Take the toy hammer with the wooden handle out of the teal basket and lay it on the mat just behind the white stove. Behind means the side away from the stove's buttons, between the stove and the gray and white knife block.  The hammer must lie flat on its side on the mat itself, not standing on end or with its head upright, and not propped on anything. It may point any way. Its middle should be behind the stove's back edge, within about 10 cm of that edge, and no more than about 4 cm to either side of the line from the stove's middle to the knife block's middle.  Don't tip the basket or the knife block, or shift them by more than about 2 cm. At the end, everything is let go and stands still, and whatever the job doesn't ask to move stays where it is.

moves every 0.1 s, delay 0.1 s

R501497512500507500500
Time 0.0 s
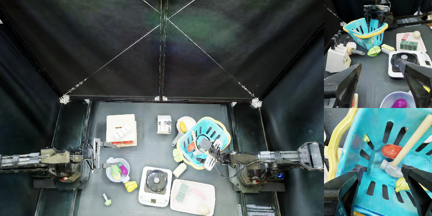C564 R550782323446578531549499587060 L457757314599515507505512401059

R501495524500513501500
R499495531500522502489
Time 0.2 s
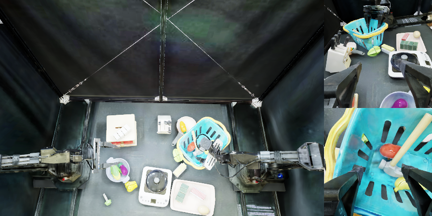C564 R551782325448579533552498585060 L457757314599515507505512401059

R496495531500528503489
R493500528501529503488
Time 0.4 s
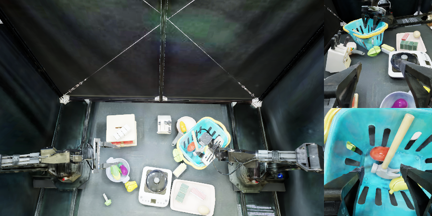C564 R551783331453579540565500576053 L457757314599515507505512401059

R491504527502529503493
R488509524502521502495
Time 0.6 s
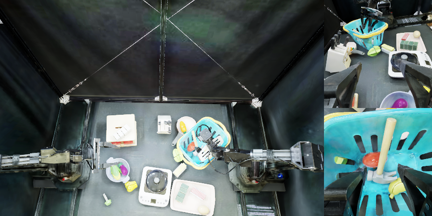C564 R551784336461578549579501561046 L457757314599515507505512401059

R487513522502514502500
R488510517502507502500
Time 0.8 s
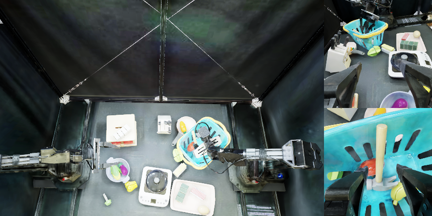C564 R549787340468578553586501551043 L457757314599515507505512401059

R490507514502503502500
R492500508
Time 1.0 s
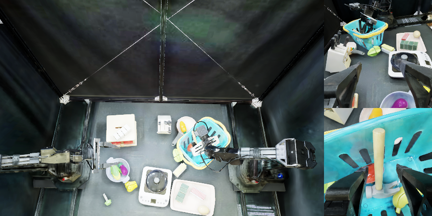C564 R549790343470578555588500547043 L457757314599515507505512401059

R493496504
R494494502
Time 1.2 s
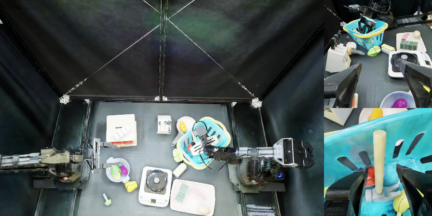C564 R548791344470578555588500547043 L457757314599515507505512401059

R495494502
R495494502
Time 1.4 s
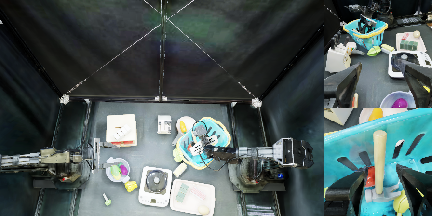C564 R548791344470578555588500547043 L457757314599515507505512401059

R494493502
R496494502
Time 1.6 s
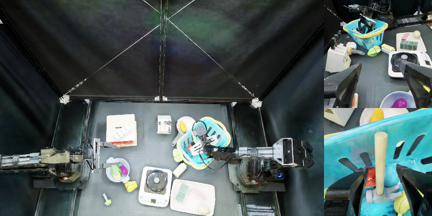C564 R547791344470577556588500547043 L457757314599515507505512401059

R498497501
hold
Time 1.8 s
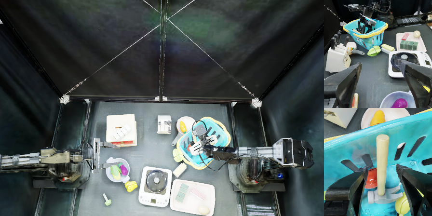C564 R547790344469577556588501547043 L457757315599515507505512401059

R499498500
hold
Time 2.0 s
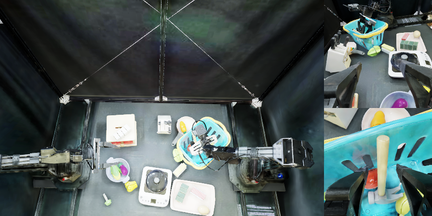C564 R546790344469577556588501547043 L457757315599515507505512401059

hold
R500499500500500500460
R500499500500500500460
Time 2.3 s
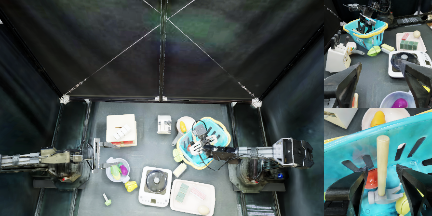C564 R546790344469577556588501547036 L457757315599515507505512401059

R500499500500499500472
R500499500500499500488
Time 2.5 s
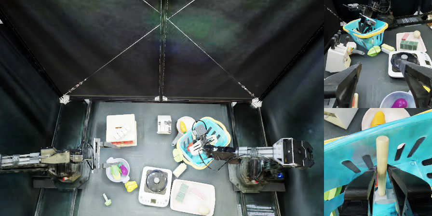C564 R546790344469577556588501547013 L457757315599515507505512401059

R500500500500499500488
R500501500500500500488
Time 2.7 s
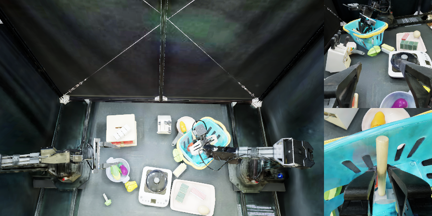C564 R546790344469577556588501547013 L457757315599515507505512401059

R501497500
R500493501
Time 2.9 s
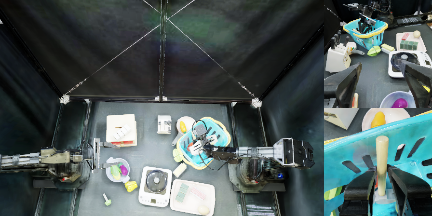C564 R546790344469577556588502547013 L457757315599515507505512401059

R499489501
R498488501
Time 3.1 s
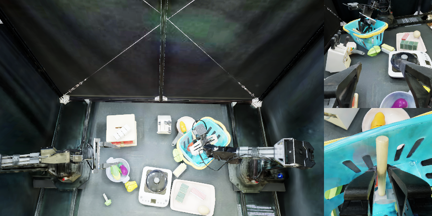C564 R546789344469577556588501548013 L457757315599515507505512401059

R499488502
R499486503
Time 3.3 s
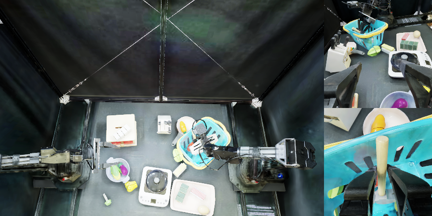C564 R546787345469577556588501548013 L457757315599515507505512401059

R499477503499500500490
R499469503
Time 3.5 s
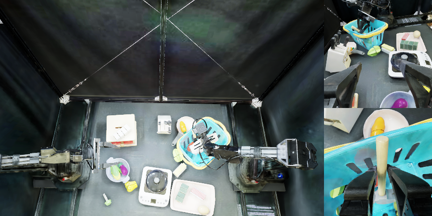C564 R546784345469577556588501548013 L457757315599515507505512401059

R498453501496496496490
R498442499494492492490
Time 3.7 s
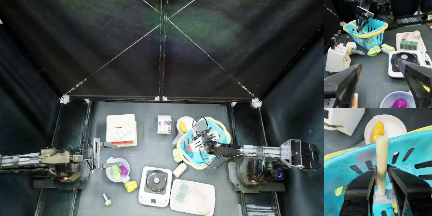C564 R546778345469578555587499550013 L457757315599515507505512401059

R494435497492490491490
R490433495491490491490
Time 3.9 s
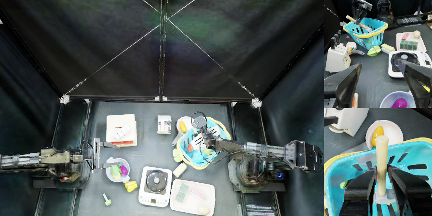C564 R546768346471581551583495555013 L457757315599515507505512401059

R480437490490489491490
R472444487490489491490
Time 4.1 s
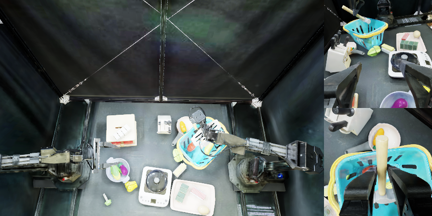C564 R544756345473585545579493561013 L457757315599515507505512401059

R469459486492491492490
R469471486494493493490
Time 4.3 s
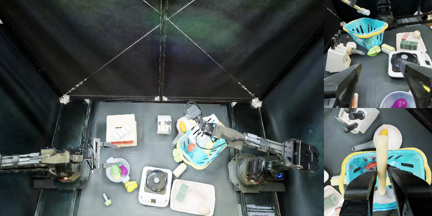C564 R540746343476589539575492566013 L457757315599515507505512401059

R479485489497495496490
R488494493498497498490
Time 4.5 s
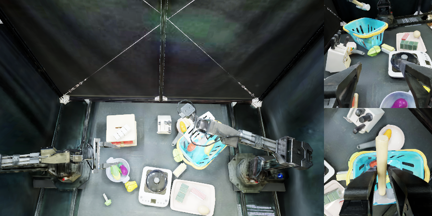C564 R535742342478591535572491569013 L457757315599515507505512401059

R495499497
R496501498
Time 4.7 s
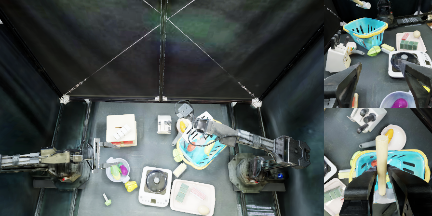C564 R534741341479592534571491569013 L457757315599515507505512401059

R496500497
R496500498
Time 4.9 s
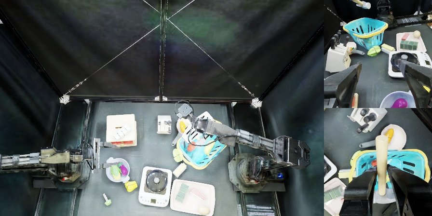C564 R534741341479592534571491569013 L457757315599515507505512401059

R497500498
R498500499
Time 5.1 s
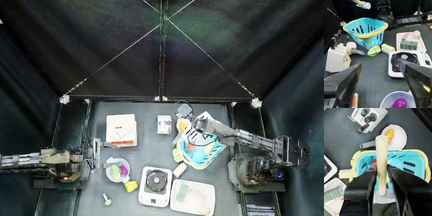C564 R534741341479592534571491570013 L457757315599515507505512401059

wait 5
R483502493498497498490
R467503487496494495490
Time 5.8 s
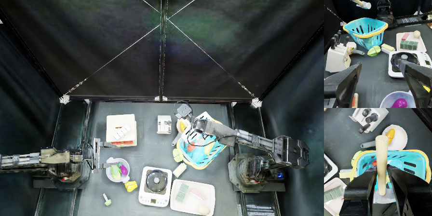C564 R533741340478592533571491570013 L457757315599515507505512401059

R452507479494491491490
R444510476492490490490
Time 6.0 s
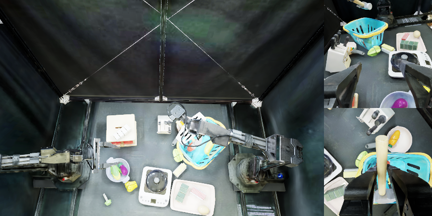C564 R526742338480593530567491573013 L457757315599515507505512401059

R442517475492489489490
R443523476492489489490
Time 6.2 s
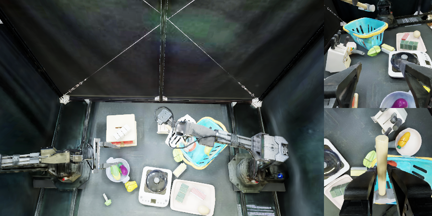C564 R515744333485596524561490578013 L457757315599515507505512401059

R451533478492490490490
R457542480492490490490
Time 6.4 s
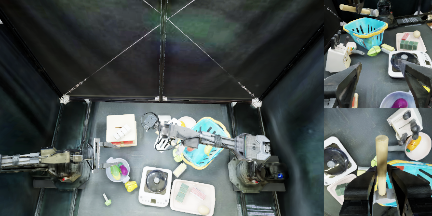C564 R505750329490598519555490583013 L457757315599515507505512401059

R468551485492490490490
R476556489492489490490
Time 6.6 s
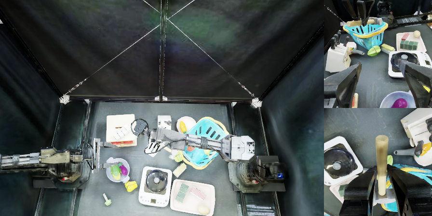C564 R497759326496599513549490587013 L457757315599515507505512401059

R484559492491489490490
R488560494491490490490
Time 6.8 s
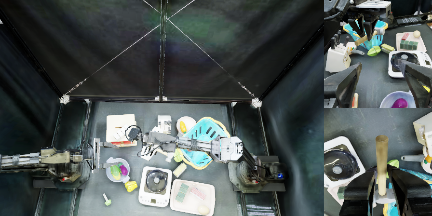C564 R493770324502600508542491591013 L457757315599515507505512401059

R493557498492491491490
R496554501493492492490
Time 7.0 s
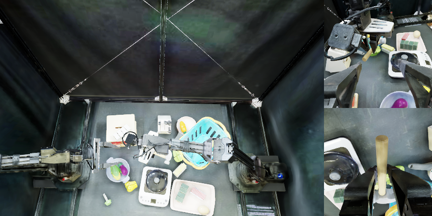C564 R492782322509600504534494594013 L457757315599515507505512401059

R498546502494493493490
R499540504494494494490
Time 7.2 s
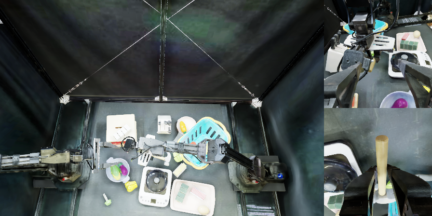C564 R491793321515599500528495596013 L457757315599515507505512401059

R499529503495495496490
R499522503496496497490
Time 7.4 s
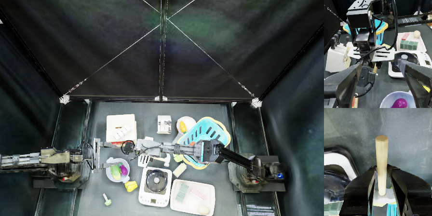C564 R491801321519598498524497597013 L457757315599515507505512401059

R500512503497498498490
R500506504
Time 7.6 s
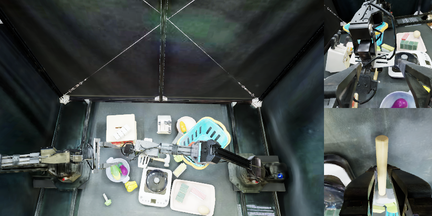C564 R491807321522598497521499598013 L457757315599515507505512401059

R500500504
R499497504
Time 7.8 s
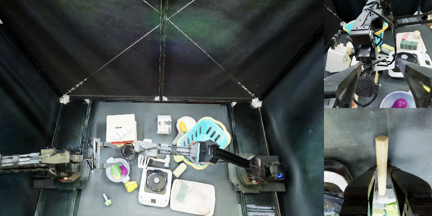C564 R491809321523597496520499598013 L457757315599515507505512401059

R500497505499501501518
R501497504499501501518
